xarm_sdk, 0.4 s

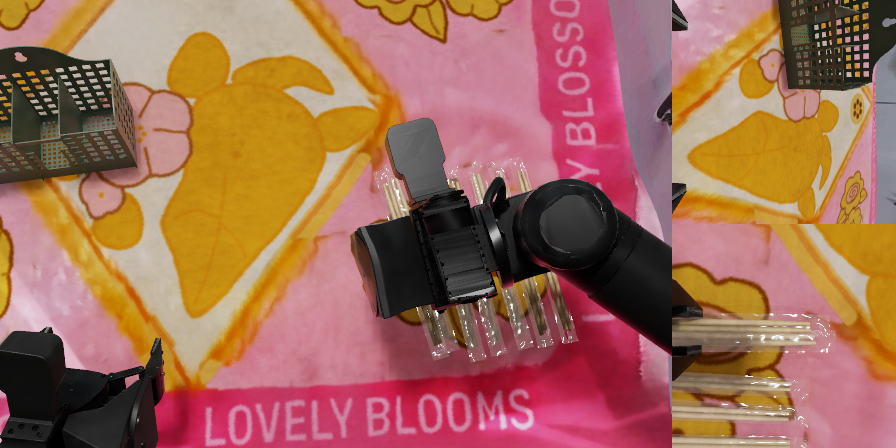R 436 -99 40, 20 6 -98, 25 -97 0, 20. L 354 229 93, 78 -13 -61, -13 -99 3, 105. Camera 206 -1 952, 29 -1 -96, -3 -100 0
right.set_servo_cartesian([436.3, -99.5, 40.0, -179.8, -11.9, 14.6])
right.set_gripper_position(164)
left.set_servo_cartesian([354.3, 229.3, 92.7, 177.0, -52.5, -5.4])
left.set_gripper_position(850)

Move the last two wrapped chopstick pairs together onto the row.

right.set_servo_cartesian([430.8, -107.8, 31.6, -179.6, -12.1, 11.6])
right.set_gripper_position(140)
